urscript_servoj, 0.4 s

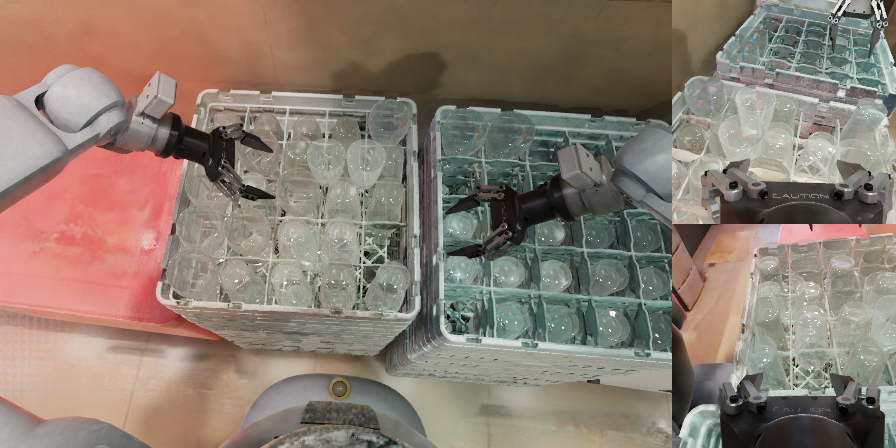R joints -99 -30 54 103 70 -2 -60, 388 -162 914, -7 69 -72, 100 1 -9, 75. L joints 111 31 -68 -96 -78 10 53, 467 143 924, 6 -75 -65, -98 -18 12, 96. Camera 124 6 1590, 36 3 -93, 8 -100 0
servoj([-1.7321, -0.5257, 0.9488, 1.7971, 1.2274, -0.0375, -1.0485]) # right
rq_move(64) # right
servoj([1.9451, 0.5483, -1.1891, -1.6697, -1.3650, 0.1694, 0.9245]) # left
rq_move(14) # left

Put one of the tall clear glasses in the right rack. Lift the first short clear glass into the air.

servoj([-1.5089, -0.5623, 0.9608, 2.1430, 1.1688, -0.3581, -0.8539]) # right
rq_move(67) # right
servoj([1.7412, 0.7450, -1.2201, -1.9087, -1.1939, 0.3881, 0.9387]) # left
